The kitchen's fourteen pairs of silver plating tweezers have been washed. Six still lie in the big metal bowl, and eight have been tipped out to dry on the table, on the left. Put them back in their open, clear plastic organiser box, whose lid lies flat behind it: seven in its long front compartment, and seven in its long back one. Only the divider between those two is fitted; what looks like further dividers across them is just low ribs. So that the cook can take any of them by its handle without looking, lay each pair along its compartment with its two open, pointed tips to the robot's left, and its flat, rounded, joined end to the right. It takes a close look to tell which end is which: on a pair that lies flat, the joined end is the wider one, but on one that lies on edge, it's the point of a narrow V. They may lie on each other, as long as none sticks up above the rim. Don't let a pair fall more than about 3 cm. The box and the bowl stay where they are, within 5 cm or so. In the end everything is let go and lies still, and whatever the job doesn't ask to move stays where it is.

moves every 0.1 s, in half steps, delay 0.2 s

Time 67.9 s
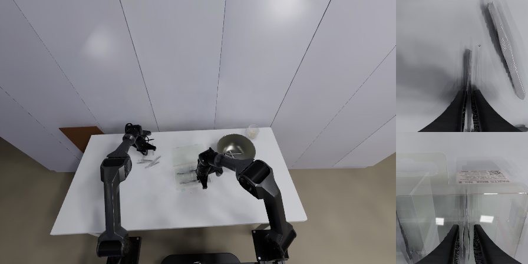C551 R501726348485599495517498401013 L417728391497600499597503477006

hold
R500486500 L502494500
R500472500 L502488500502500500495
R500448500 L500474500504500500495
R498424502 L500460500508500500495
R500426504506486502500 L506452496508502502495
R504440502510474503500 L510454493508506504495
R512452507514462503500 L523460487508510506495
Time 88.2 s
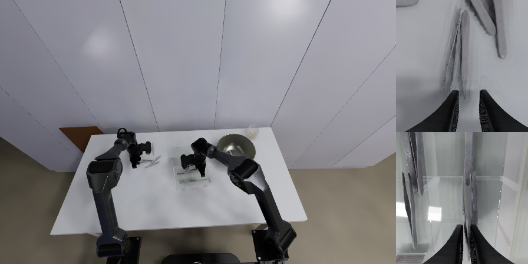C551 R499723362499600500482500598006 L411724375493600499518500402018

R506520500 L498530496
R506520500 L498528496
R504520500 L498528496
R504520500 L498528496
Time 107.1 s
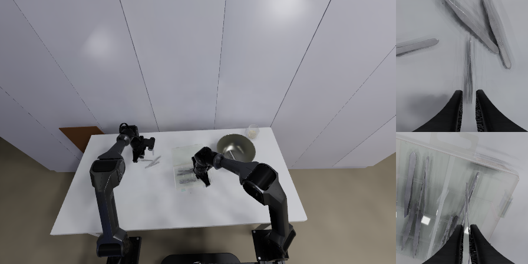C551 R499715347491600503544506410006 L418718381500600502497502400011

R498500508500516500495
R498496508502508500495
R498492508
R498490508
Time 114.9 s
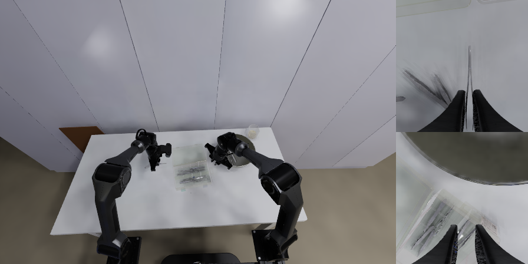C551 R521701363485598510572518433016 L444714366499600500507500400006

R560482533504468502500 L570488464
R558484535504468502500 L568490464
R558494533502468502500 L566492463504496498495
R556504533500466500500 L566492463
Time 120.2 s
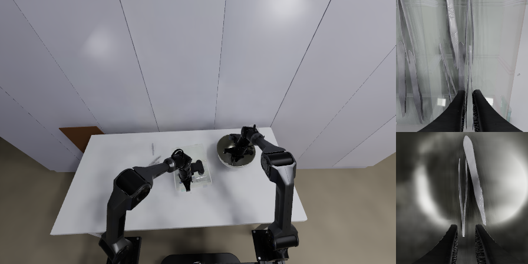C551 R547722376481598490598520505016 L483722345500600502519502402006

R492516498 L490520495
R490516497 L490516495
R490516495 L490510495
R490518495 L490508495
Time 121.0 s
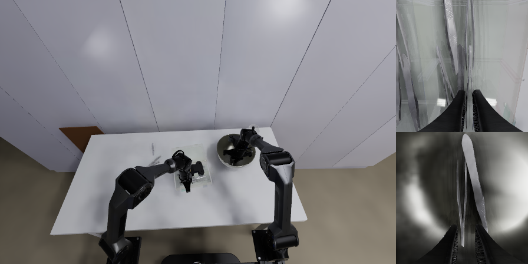C551 R547726376481598490598520505016 L483725345500600502519502402006

R490518495 L492506496
R500500500 L500500500500500500495
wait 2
R496502500
R496502500500500500484 L498500500500500500514
R496502500500500500484 L498500500500500500508
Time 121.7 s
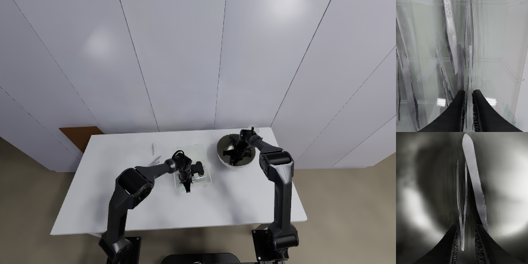C551 R546727376481598490598520506016 L482725345500600502519502402006

hold
hold
hold
hold
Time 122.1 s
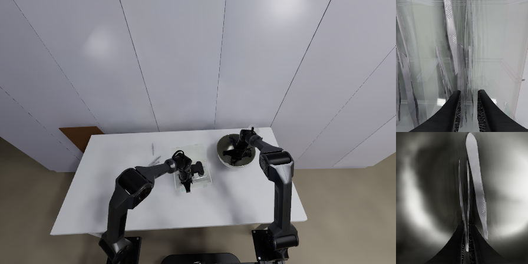C551 R546727376481598490598520506004 L482725345500600502519502402014

hold
R500494500 L498488500
R500488500 L498476500
R500472500 L498454498
R500458502 L500434500
R500446502508494496497 L494434504502500500500
R500438502516486495497 L488444507504500500500
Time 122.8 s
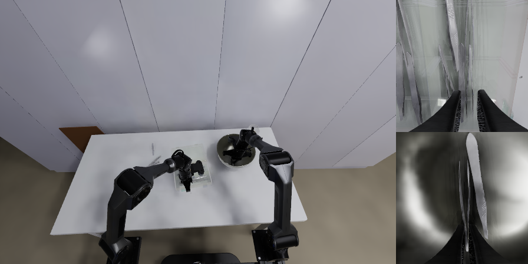C551 R546726376481598490598520506004 L483722345500600503519503402014

R496430500525476491497 L471456516506498502500
R498428494527470487497 L461462526506496502500
R496426494531466486497 L450470533504492504500
R494426494533466488497 L446474537504492506500
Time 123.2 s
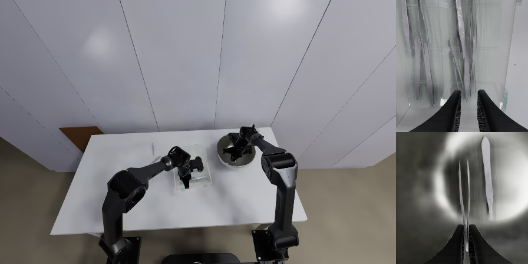C551 R545717376483598495597518514004 L481714347500600505519505402014

R488428491533464488497 L446478537504492506500
R483430489531462488497 L446480535504492506500
R473438483531460488497 L446484535502492506500
R467444478529458488497 L446486535502492506500
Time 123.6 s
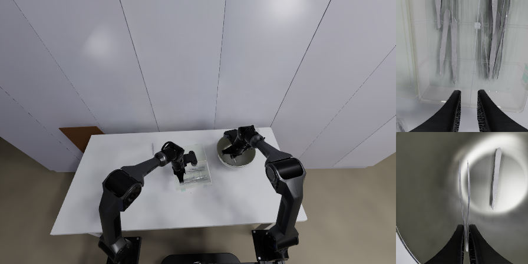C551 R542706374488599508594509534004 L473711353497600507525508403014

R459456474527454487497 L446488537502492506500
R455464472525452487497 L444494535500492508500
R452476469523452485497 L444498535500492508500
R452484469521452485497 L444502533497492510500
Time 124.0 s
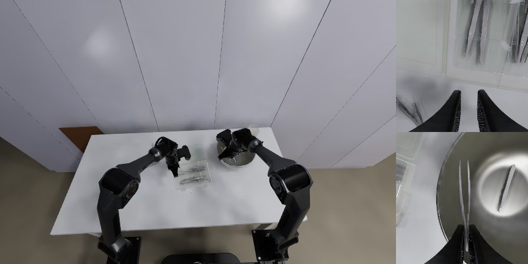C551 R535699369490598519583498556004 L465709359495599510530511405014

R450494469519452485497 L444506533497492510500
R452500469517450485497 L444506533497492510500
R451506471517450485497 L444508531496492508500
R451510471515450485497 L444510531496492508500
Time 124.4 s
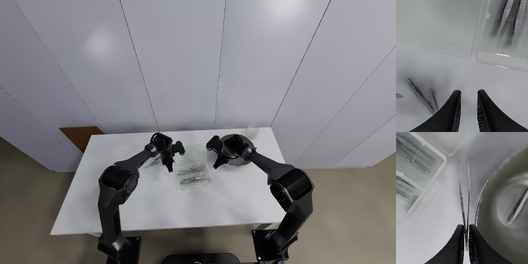C551 R526698362492597524565487575004 L456709366490599510534512407014

R451514473515452485497 L444514531495494510500
R451520473513452485497 L446518531495494510500
R453530473511452485497 L453520525493496510500
R455536474511452483497 L459522520493498510500
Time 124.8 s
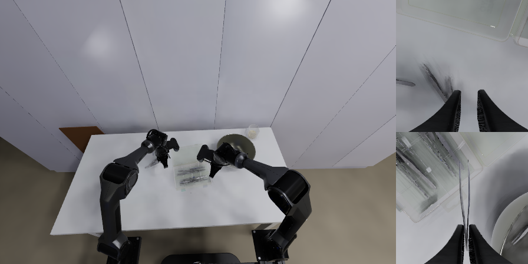C551 R517701356492596528541478589004 L448711371486599508538513408014

R461540478511454485497 L471520512492500508500
R467536482509458484497 L480516507494500508500
R475530489507466488497 L486512501494502506500
R478526491507472488497 L490508499494502504500
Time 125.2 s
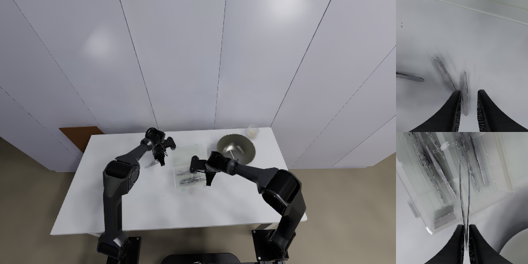C551 R510707351493595530515472595004 L442715375482598506539513409014

R484522495507474490497 L492504498
R488520495506476492497 L494502498
R490516497506478492497 L494502498
R494510500506486494497 L494502498
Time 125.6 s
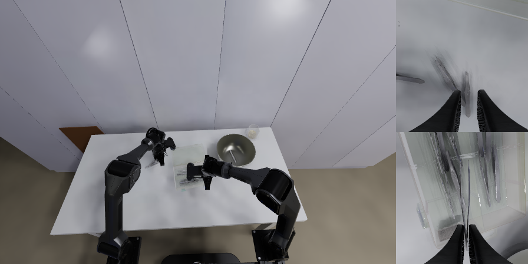C551 R506711349493595530499470595004 L441717376481598505538512408014

R496512500504486494497 L494502496
R496514502504486494497 L494500496
R496514500504484494497 L494500496
R498512502504486494497 L494500498
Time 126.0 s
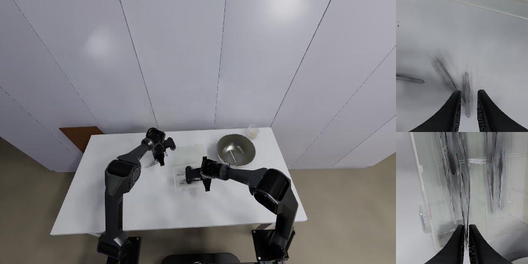C551 R505713348494595531491468594004 L441717376481598504538512408014

R498510502504488496497 L494500498
R500506502504492496497 L496500498
R500504502504494498497 L496500498
R500502502504494498497
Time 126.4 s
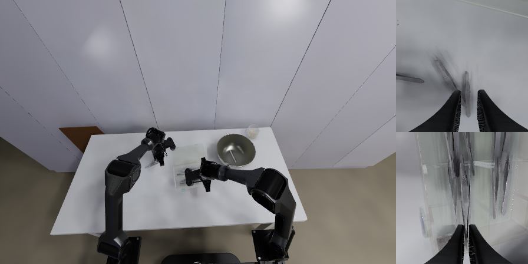C551 R505715348494595532486468594004 L441717376480598504538511408014

hold
hold
hold
hold
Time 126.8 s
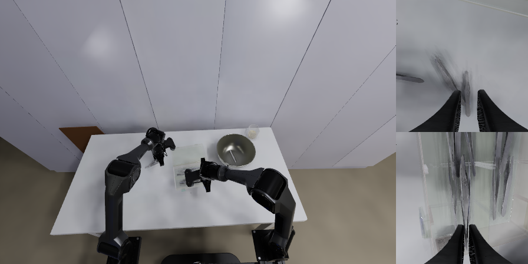C551 R505716348494594532484467593004 L441717376480598504538511408014

hold
hold
hold
hold
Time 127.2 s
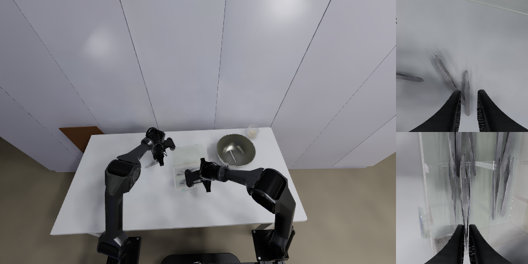C551 R505716348494594533482466592004 L440717375480598503538511408014

R500504502 L500504500498500502505
R498510504 L498508500498498502505
R498514504 L496512500496498502500
R498514506 L498512500
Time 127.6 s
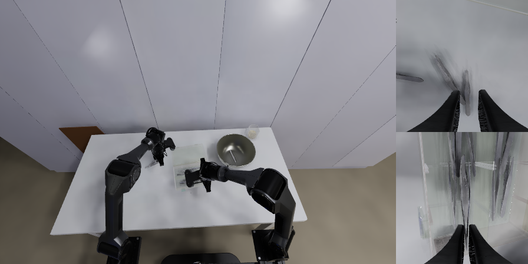C551 R505716349494594533482466592004 L440717375480598503538510408017

R498514506 L496512500496498502500
R500516508 L496514500496496502500
R499516510 L496514502496496502500
R500510508 L498510500
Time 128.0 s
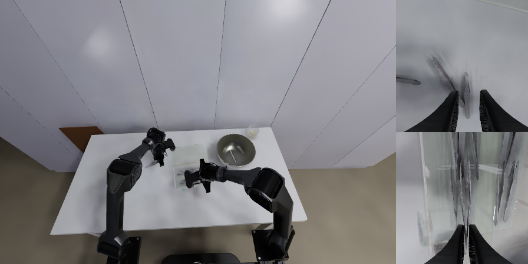C551 R504719349494594533480466592004 L440719375479598500538509408018

R502510508 L498508500
R501512510 L498508500
R501514512 L498512500
R503510510 L498510500
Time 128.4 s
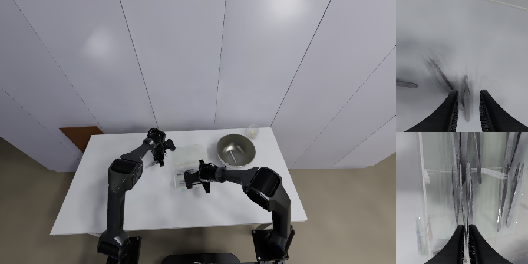C551 R503721349494594533480466592004 L439721375478598498538507408018

R503510512 L498512500
R501512512 L498514500
R501514514 L498516500
R501510512 L498514498
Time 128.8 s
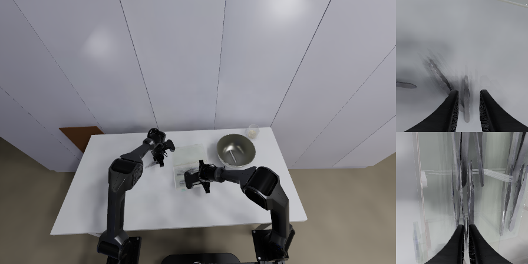C551 R503723350494594533480466592004 L439722375478597498539507408018

R501502512 L498516498
R501498510 L498518498
R501498510 L498520498
R501498510 L496520498
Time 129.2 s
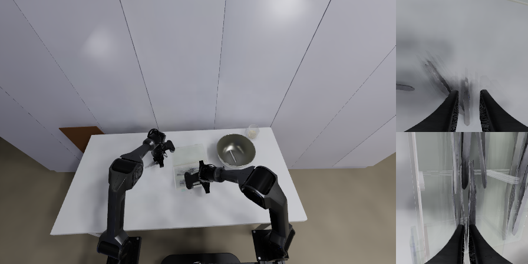C551 R503725350494594533480467592004 L439724375478597498539507408018

R502498508 L496520498
R501498510 L496520498
R501498510 L498520498
R501498510 L498520498
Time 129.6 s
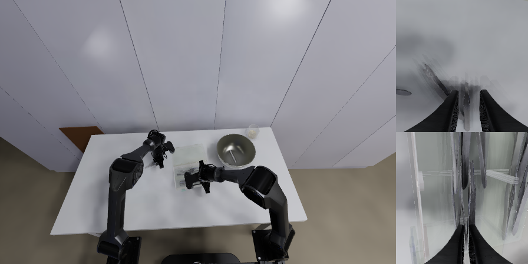C551 R503725350494594533480466592004 L438726375478597498539507408018

R502498508 L498518498
R502498508 L496518498
R502498508 L498514498
R500500500500500500497 L500500500500500500500
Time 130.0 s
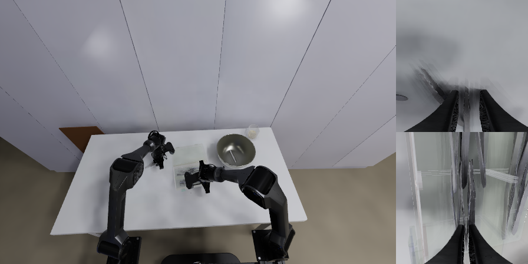C551 R504725350494594533480467592004 L438728375478597498539507408018

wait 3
R500500502500500500514 L500502502502500500482
R500500500500500500508 L500502502502500500482
L500502502500500500495
hold
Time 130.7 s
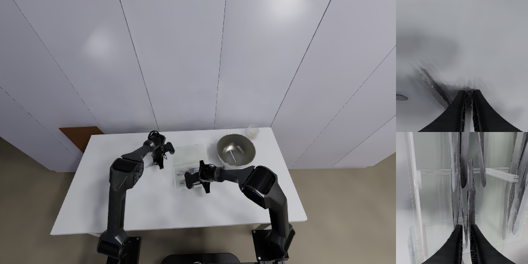C551 R504725350494594533480467592010 L438728375478597498539507408005

hold
hold
hold
R500486496 L502494500
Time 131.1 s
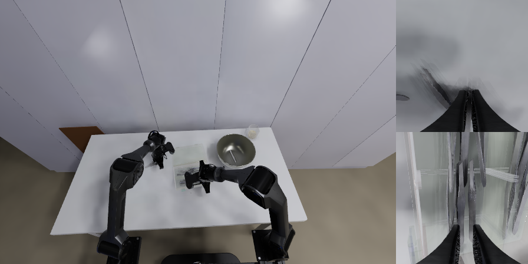C551 R504725350494594533480467592012 L438728375478597498539507408004

R502474492 L502488500
R505452484 L502474498
R507434476 L500460498502500498497
R511440477498506500500 L502458498506486496497
R515454483496512502500 L504460500510474495497
R522462493496518504500 L504464496512460493497
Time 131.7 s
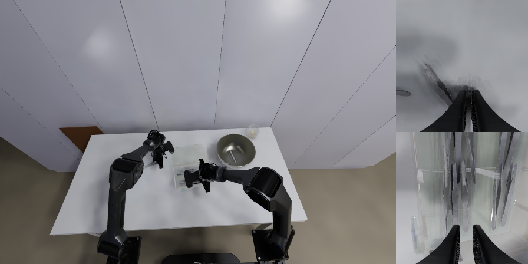C551 R503718349493594534480465592012 L437725376477597498539507408004

R526464501496522506500 L506466492513454491497
R530464508498526508500 L511468491513450491497
R535466514496530508500 L514470493515450491497
R537466516496532508500 L519470491513450489497
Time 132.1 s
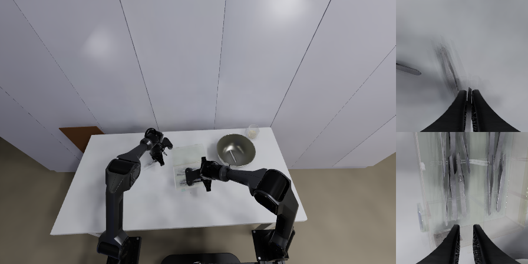C551 R506712349493594534487465593012 L437720376479598500556512418004

R539468518496532506500 L521472491513452489497
R535468522496532508500 L523472491513452487497
R533466524497532510500 L525474491513452487497
R533468524497532510500 L525476489513454487497
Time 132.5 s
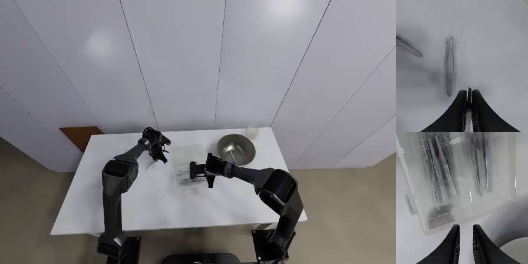C551 R511709352496594534502467594012 L438717374482598501576514437004

R533468524495534510500 L527478489511454487497
R533470524495534510500 L531480490509454486497
R533470524495534510500 L535480490509454486497
R533472526496532508500 L535480488509454486497
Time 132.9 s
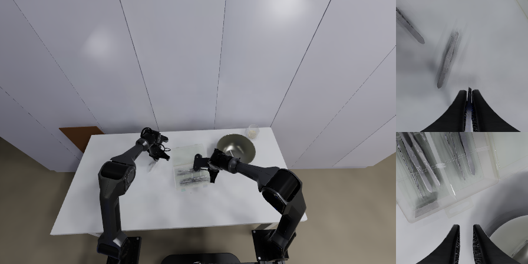C551 R516706356498594533518468593012 L440714373486599503590513459004

R533472526496532508500 L535480488509456486497
R535474526495532510500 L535482488507456486497
R535478524495532510500 L535484488507456486497
R535480524495532510500 L535486486505456486497
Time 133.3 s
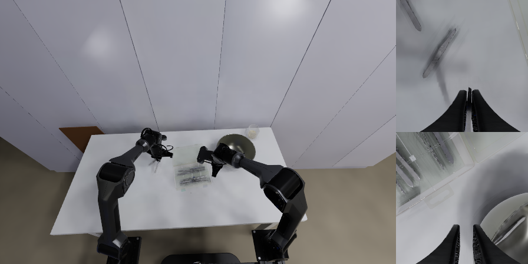C551 R522703361500595532533470589012 L444712371490599504598510483004

R533480524496532508500 L535486486505456484497
R533482526494532508500 L535486488505454484497
R535486524494532508500 L535486488505454484497
R535492524492532508500 L535488488503456486497
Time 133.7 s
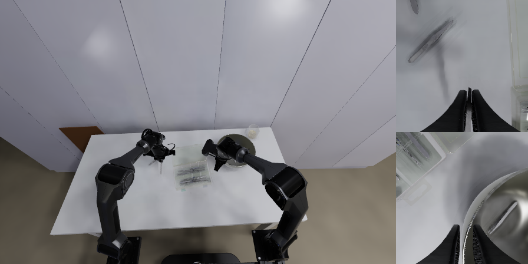C551 R527700366501595531548473583012 L448711369495600504600505507004

R535496524492532508500 L535490486503456486497
R533498524492532508500 L535490486501456486497
R533500524492532508500 L535490486501456486497
R533504524490532507500 L535490486501456484497
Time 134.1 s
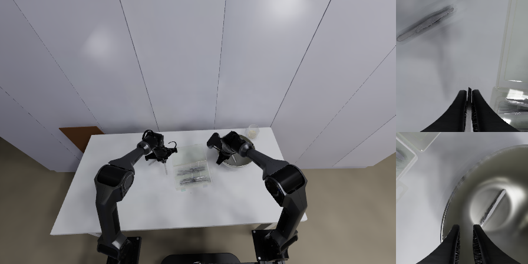C551 R533699372503596528561476575012 L452710367499600504595500532004

R533506524490530507500 L537490486501456484497
R533508522490530507500 L537492488499454486497
R531510522490530507500 L535492488499454486497
R529514522488528507500 L535494486497456486497
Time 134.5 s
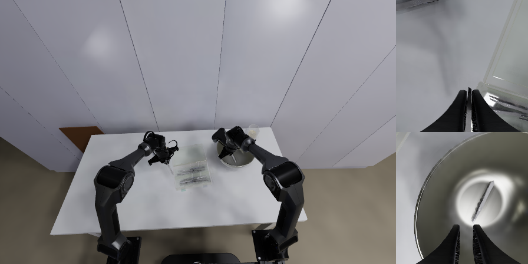C551 R538700377504597525573480565012 L456710365504600503584495554004

R527518519488528507500 L535494486497456486497
R525524517486528507500 L535496486497456486497
R523526515486526507500 L533496486497456486497
R519530511486524507500 L533496486495454486497
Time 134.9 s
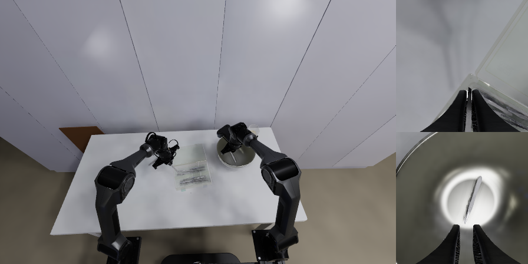C551 R544703381505598519582485555012 L460711364508600503568493573004

R516534509486524507500 L533498486495454486497
R512536507484524505500 L533500486493454486497
R508538504484522505500 L533500486493456488497
R504524498486516505500 L525498489497470490497
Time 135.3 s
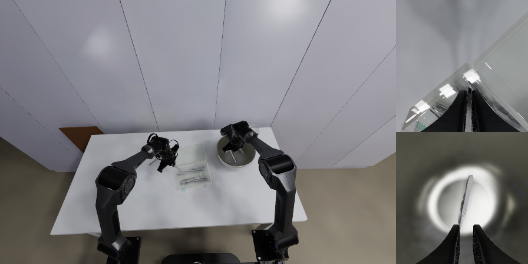C551 R547708385504599513589490545012 L465711362513599502548492588004

R502520496488514505500 L525502489494470492497
R500518496488516505500 L525506487493466490497
R500512498490514505500 L523502489494472492497
R498510496492512506500 L521508489492470492497
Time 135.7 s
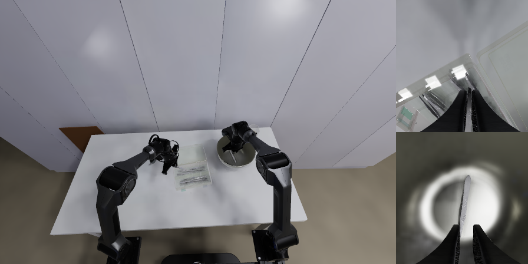C551 R548714386504600506592494539012 L468712361516599502530493595004

R498506496492510506500 L521512489492470494497
R498504496494508504500 L519514489490470493497
R498502494494508504500 L519516489488464491497
R498502494494508504500 L517516489488458491497
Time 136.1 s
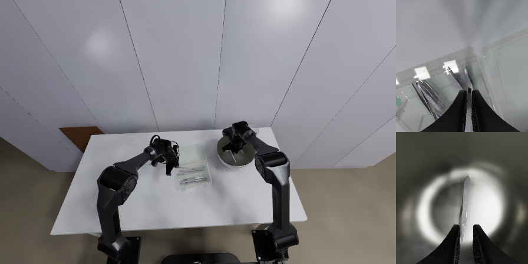C551 R548716386503600503594496535012 L470713361519598502514495599004

R498498496494506504500 L515514491488460491497
R498496496496506504500 L513514491490464491497
R498496494496504504500 L511510491492474494497
R498496494 L508508492494480496497
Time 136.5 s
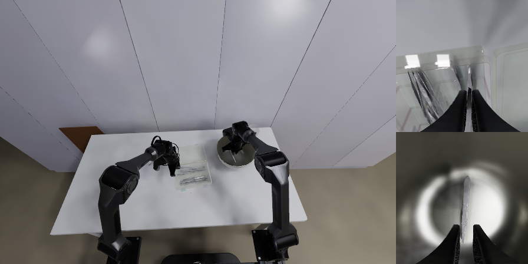C551 R548717386502600501594497533012 L472715360521598501493500600004

R498496496 L506506492496488498497
R498496496 L506504492496494498497
R500496496 L506504492
R498496494 L506504492
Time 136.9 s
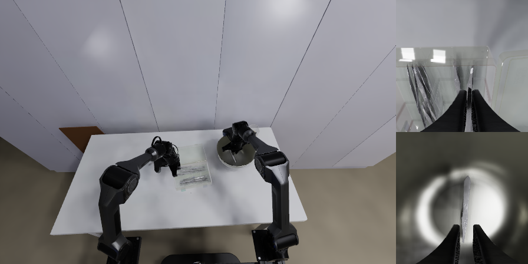C551 R548717386502600501595498533012 L472715360523597501484503599004

R498496494 L506502494
R498496494 L506500494
R498494494 L506500494
R498496494 L506500494
R498496496 L506500494
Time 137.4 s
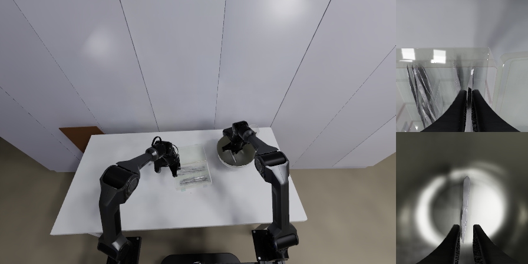C551 R548717386502600501595498532012 L472716360522597501484503599004

R500496498 L506500494
R500496498 L506500494
R500494498 L506500494
R498496498 L504500494
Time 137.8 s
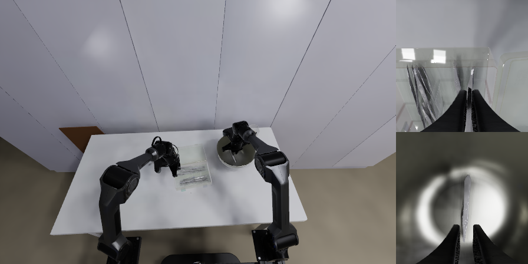C551 R548717386502600501595498532012 L472716360523597501484503599004

R498496498 L504500494
R498496498 L504500494
R498496498 L504500494
R498496498 L504500494
R498496498 L504500496
R498496498 L502500496
hold
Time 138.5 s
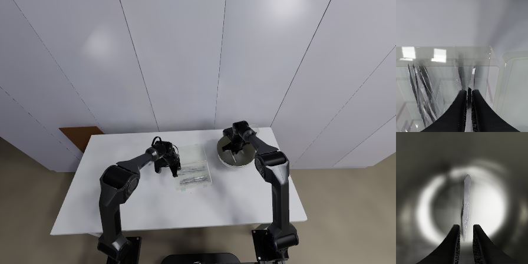C551 R548717385501600500595499532012 L472716359523597500483504599004

hold
hold
hold
R502504502498502498509 L502504500
